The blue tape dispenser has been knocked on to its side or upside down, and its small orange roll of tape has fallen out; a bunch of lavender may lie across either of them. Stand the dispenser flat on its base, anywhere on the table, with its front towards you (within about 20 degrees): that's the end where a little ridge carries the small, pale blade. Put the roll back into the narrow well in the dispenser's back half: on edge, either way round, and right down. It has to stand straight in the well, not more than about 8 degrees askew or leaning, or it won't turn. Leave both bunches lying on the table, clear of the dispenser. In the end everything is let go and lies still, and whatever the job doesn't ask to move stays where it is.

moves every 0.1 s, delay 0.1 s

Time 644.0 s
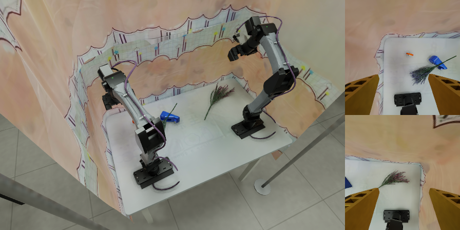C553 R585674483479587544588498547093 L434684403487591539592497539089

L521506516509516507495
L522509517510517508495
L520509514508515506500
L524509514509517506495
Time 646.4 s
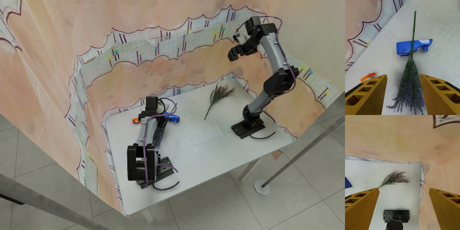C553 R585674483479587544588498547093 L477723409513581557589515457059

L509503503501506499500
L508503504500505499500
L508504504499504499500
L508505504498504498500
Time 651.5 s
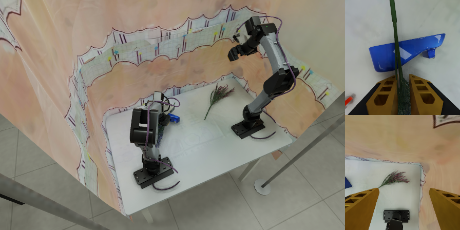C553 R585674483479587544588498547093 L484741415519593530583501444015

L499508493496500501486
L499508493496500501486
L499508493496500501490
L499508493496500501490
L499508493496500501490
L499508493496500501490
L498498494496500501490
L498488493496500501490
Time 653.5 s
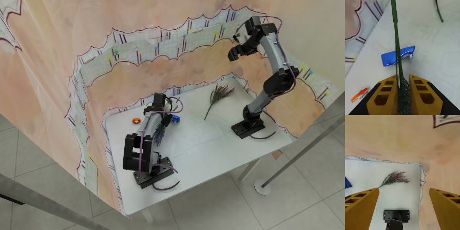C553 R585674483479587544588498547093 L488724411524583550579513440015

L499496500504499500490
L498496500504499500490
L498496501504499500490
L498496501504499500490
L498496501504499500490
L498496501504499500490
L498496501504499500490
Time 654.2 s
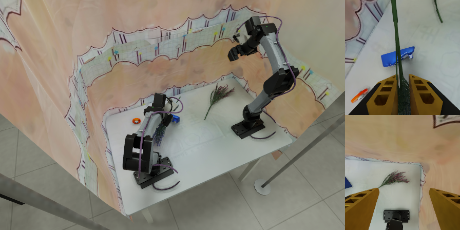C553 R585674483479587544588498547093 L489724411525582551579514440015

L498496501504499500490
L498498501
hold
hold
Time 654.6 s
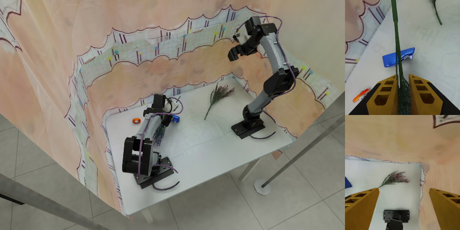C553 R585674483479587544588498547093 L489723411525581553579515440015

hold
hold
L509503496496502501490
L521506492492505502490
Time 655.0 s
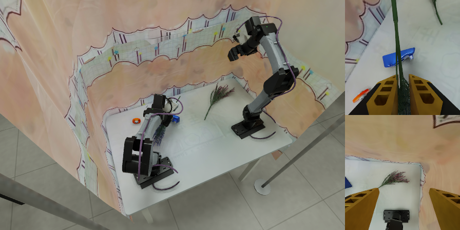C553 R585674483479587544588498547093 L489723411525581554579516440015

L532510486488508504490
L535511482484508505490
L531508483485506505490
L528507480485505507490
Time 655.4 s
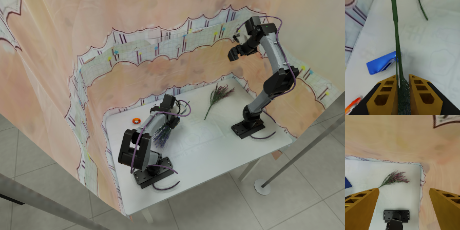C553 R585674483479587544588498547093 L500726407528586543569513429015

L527509475485505509490
L525509475485504510490
L523510472485504512490
L521510470486504514490
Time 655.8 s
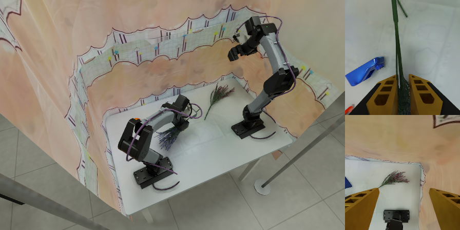C553 R585674483479587544588498547093 L510729401527591531560509421015

L518509470488504514490
L514512469488504516490
L512515468488504518490
L506520475488502519490
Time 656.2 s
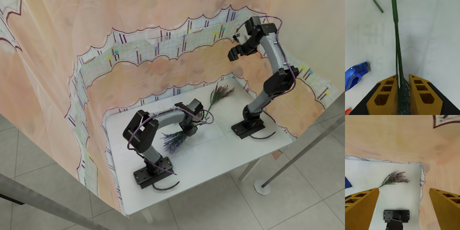C553 R585674483479587544588498547093 L520732393520596520550507414015

L499523482488500518490
R489505494499498500500 L491524490489497517490
R478510488499496499500 L489524494490496516490
R468515482498495499500 L490518495491496514490
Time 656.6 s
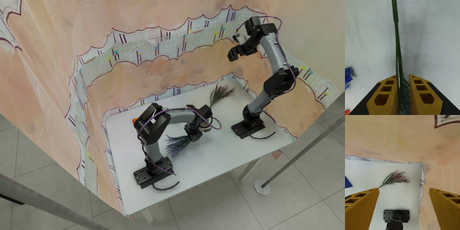C553 R584675482478588542587499549093 L524740387507599509544505411015

R467514481499496499500 L491513495492497512490
R469510483502498499500 L492509495493497510490
R482504491504501500500 L491505495494497509490
R482504492503501500500 L490505494495497509490
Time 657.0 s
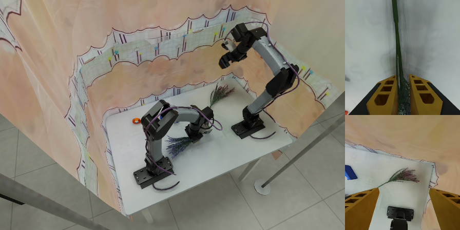C553 R571682475476591534581500559093 L524745387501600505545504411015

R478506491503501500500 L490505494495497509490
R469509485502498500500 L490505494494497509490
R479507490 L491504494495498509490
R480508493502502500495 L491503494495498508490
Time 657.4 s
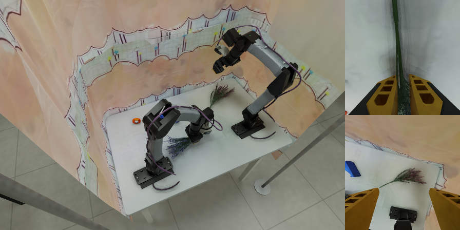C553 R562685469474591532577499564093 L524746387499600504545504411015

R476511493502501500495 L490502494495498508490
R467516488501498499500 L490502494495498508490
R476512494 L490502494495498508490
R477513495501501499500 L490501493495498508490
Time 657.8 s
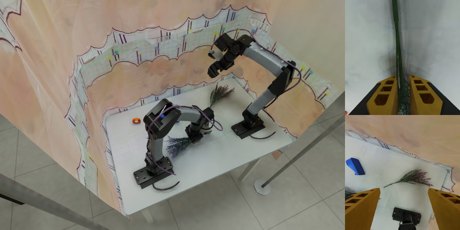C553 R554688464473592530573499568089 L524747388498600503545504411015

R474513493501500499500 L490501493495498507490
R466517488500498499500 L490501493495498507490
R475514493 L490501493495498508490
R476514494500500499500 L490501493495498508537
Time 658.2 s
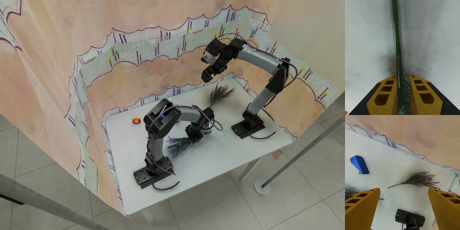C553 R545692459473593526570500572089 L524747388498600503545504411015

R473514492501500499500 L490501493495498507537
R465517488500498499500 L490501493495498507526
R473512492 L490501493495498508500
R473510494501499500495 L490501493495498508500
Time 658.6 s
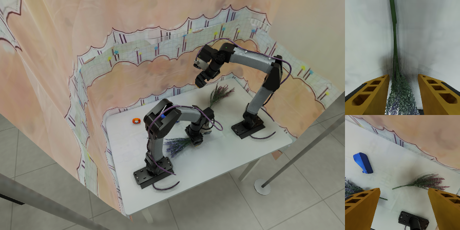C553 R536698454474594523566500575089 L524747388498600503545504411050

R470508492502499501495 L490501493495498507500
R462510488501497501500 L490501493495498507500
R470505493 L489501493495498508500
R470504494502499502500 L490494493495498508500
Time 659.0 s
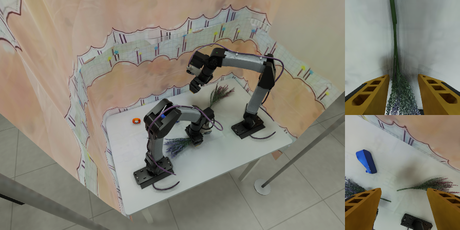C553 R528703449476595519562500579084 L524747388498600503545504411050

R467504492501498502500 L491488493495498507500
R459508487501496502500 L491482493496498507500
R469506491501498502500 L490485492496498507500
R470507491500498502500 L489478491496498507500
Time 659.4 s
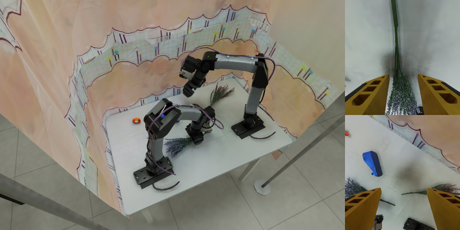C553 R519707445476596517557500582084 L525744388497600503545504411050

R467506490500497502500 L490469491496497506500
R459509486499496502500 L492460492497497505500
R469508487499497501500 L491468491497497505500
R470509486499497501500 L486469486497496505500
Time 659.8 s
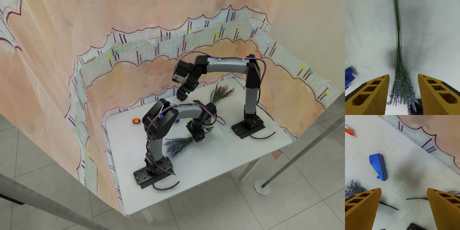C553 R509711441476596515553500585084 L526737389498600503545504411050

R467508486498497501500 L481469481498495505500
R460510482498495501500 L481462480499494504500
R471510485497496501500 L485468485499495503500
R474513484497496499495 L482472483500493502506
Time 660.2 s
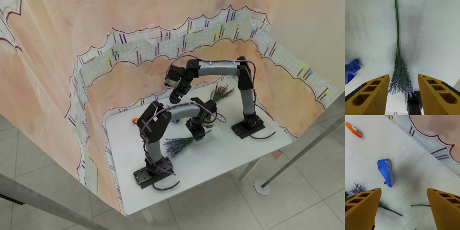C553 R499714436475596514549500587084 L525728386501600505547504412050

R471512483497496499494 L477477479501491502506
R464514481497495499500 L475476476502490501500
R476515482497495497500 L475484478500491502500
R486517486497496495500 L475491480499491503500
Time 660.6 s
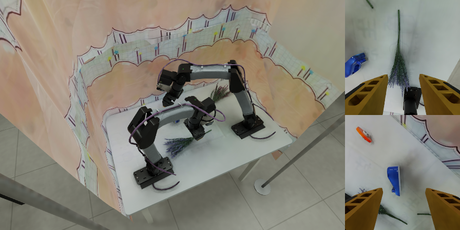C553 R488718432473596511544502590079 L523719383508599512552506415055

R491515490497497495500 L475498482498491504500
R491515491498497495500 L476498482498492504500
R493516490498497495500 L479497485499493504500
R497513491498498495500 L482499488498494505500
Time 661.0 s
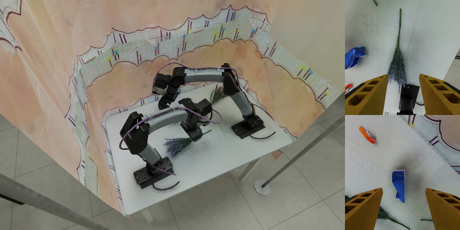C553 R483722430474596509542503590079 L520717379511598514557506418055

R500512493498498495500 L482501489497495505505
R502511495498499495500 L482502489497495506505
R502513496498499495500 L482501488498495505500
R502514496498499494500 L482500489498495505500
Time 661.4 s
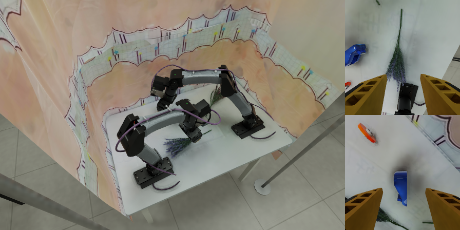C553 R482724429475596509542503591079 L519716378513598516559505420060

R502513496499499495500 L483501490498496505500
R503511497499499495500 L484502491497496505500
R504510497499499495500 L484503490497496506500
R504510496499499495500 L485503491497497506500
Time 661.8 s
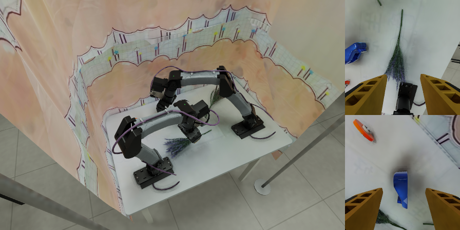C553 R481726429477597508542502591079 L518715377514598517561505421060

R504509496499499496500 L485503491497497506500
R504507496499499496500 L486503492497497506500
R504506496499499496500 L486504493497497506500
R504506496499499496500 L486504493497497507500
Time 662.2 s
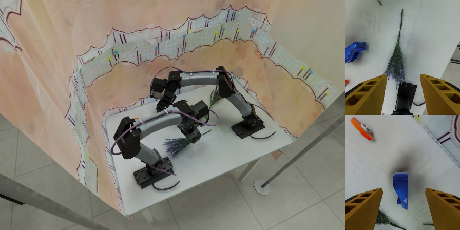C553 R481727429477597508542502591079 L518715377515597517561505421060

R504506496499499496500 L486504493497498507500
R504506496498499496500 L487503493497498506500
R504506496498499496500 L487503493497498506500
R504506496499499496500 L487503493497498506500
R504506497499499496500 L487503493497498506500
R504506497499499496500 L487503493497498506500
R504506496499499496500 L488503494497498506500
R504506496499499496500 L490502495498498505500
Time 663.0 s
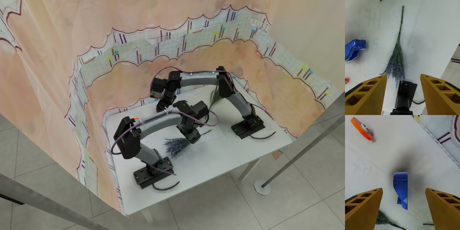C553 R481727429477597508542502591079 L516715376512598516562505422060

R504506496499499496500 L494501497499499503500
R504506496499499496500 L496501498
R504506496499499496500 L497501499
R504505497499499497500 L498501499
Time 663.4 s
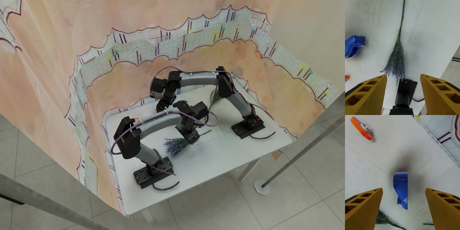C553 R481727429478597508542502591079 L515715375510598515562506422060

R503504498 L498501499
R502501499 L498501499
R502501499 L498501499
R502501499 L498501499
L498500499
hold
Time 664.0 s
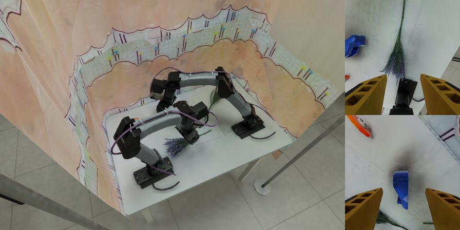C553 R482728428480598508541502591079 L515715375509598515563506422060

hold
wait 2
R499509496500499498500
R497517493500499497500
R495527493500499495500
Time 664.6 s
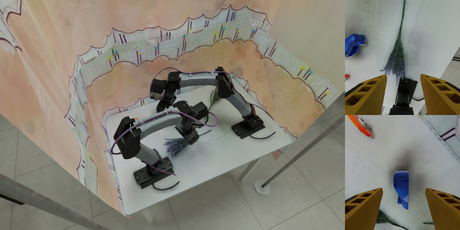C553 R482729428480598507541502591079 L514715375509598515563506422060

R494534496500499494500
R493529500500500496500
R493521503500501497500
R492511503
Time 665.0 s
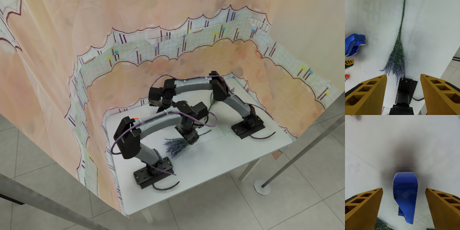C553 R482740425488599506539499592079 L514715375509598515563506422060

R492506504
R495504503
R495503503
R495503503500501501460
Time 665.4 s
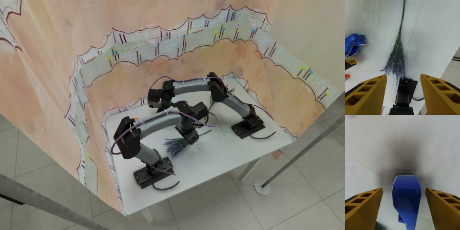C553 R481743426489599506539499592079 L514715375509598515563506422060

R495503503500501501460
R495503503500501501466
R495502503500501501483
R495502503500501501484
